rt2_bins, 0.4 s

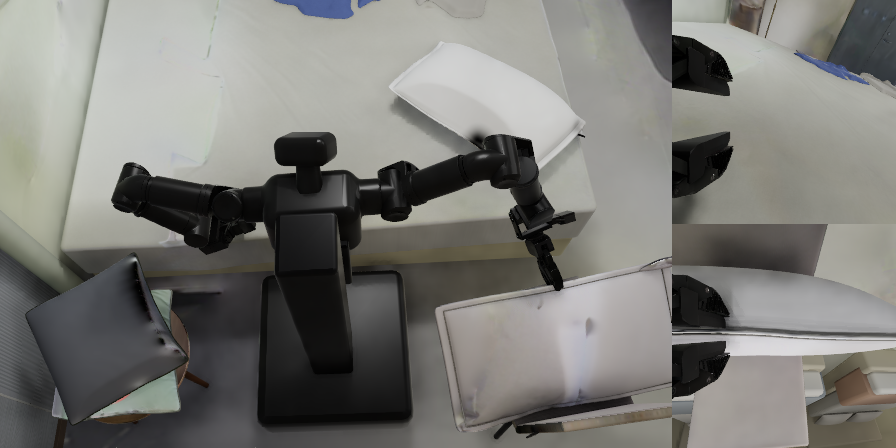R -170 -706 204, -75 -35 -56, -57 -9 82, 16. L 243 312 103, 87 -14 -47, -48 -36 -80, 45. Camera -817 -131 1953, 46 4 -89, -3 -100 -6

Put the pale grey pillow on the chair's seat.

0 147 132 103 126 143 128 254 128 128 128 128 128 128 114
